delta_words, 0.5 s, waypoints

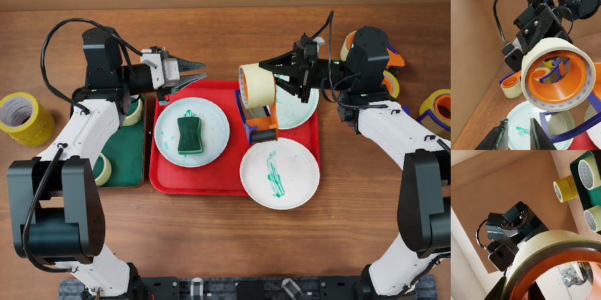R 68 638 387, -99 5 15, -1 92 -38, 16. L -59 642 385, 98 9 19, 15 33 -93, 16. Camera 890, -1 94 33, 100 2 0

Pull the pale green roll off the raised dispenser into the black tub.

R up 1 tipaway 1 close 16 L right 27 down 10 away 8 tipnear 5 tipright 2 close 1
